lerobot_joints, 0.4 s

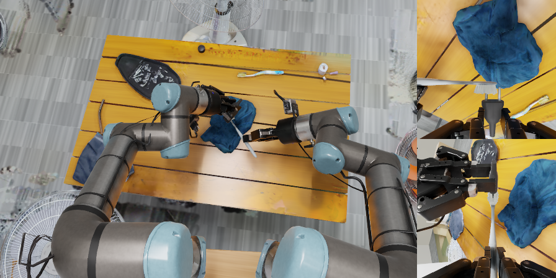R joints 78 -87 130 -107 -38 -223, 390 -9 133, -10 82 -56, 26 -52 -81, 11. L joints -83 -92 -131 -31 55 -310, 491 46 145, 30 -54 -78, 77 62 -13, 26. Camera 73 -2 1207, 27 10 -96, 13 -99 -7
{"right_j1.pos": 77.7, "right_j2.pos": -87.4, "right_j3.pos": 130.2, "right_j4.pos": -106.6, "right_j5.pos": -38.3, "right_j6.pos": -223.3, "right_grip.pos": 13, "left_j1.pos": -83.1, "left_j2.pos": -91.8, "left_j3.pos": -130.5, "left_j4.pos": -31.1, "left_j5.pos": 54.6, "left_j6.pos": -309.7, "left_grip.pos": 29}

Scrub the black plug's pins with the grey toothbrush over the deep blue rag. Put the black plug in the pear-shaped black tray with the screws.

{"right_j1.pos": 77.7, "right_j2.pos": -88.4, "right_j3.pos": 131.5, "right_j4.pos": -108.5, "right_j5.pos": -38.7, "right_j6.pos": -222.1, "right_grip.pos": 0, "left_j1.pos": -83.2, "left_j2.pos": -92.1, "left_j3.pos": -129.2, "left_j4.pos": -32.1, "left_j5.pos": 54.8, "left_j6.pos": -309.6, "left_grip.pos": 0}
